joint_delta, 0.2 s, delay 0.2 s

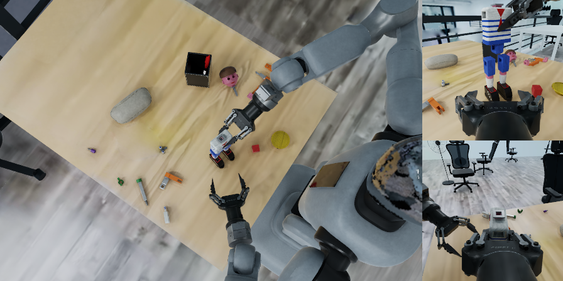R joints -4 30 -54 122 61 -22 -15, 382 31 221, 23 84 -50, 96 -27 -1, 34. L joints 68 -11 36 -126 -39 -16 -19, 316 99 97, 66 -65 -37, -71 -71 -1, 91. Camera 251 250 1356, 14 -18 -97, -82 -57 -1

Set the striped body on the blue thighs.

R496501495496495508504466 L500500500500500500500501
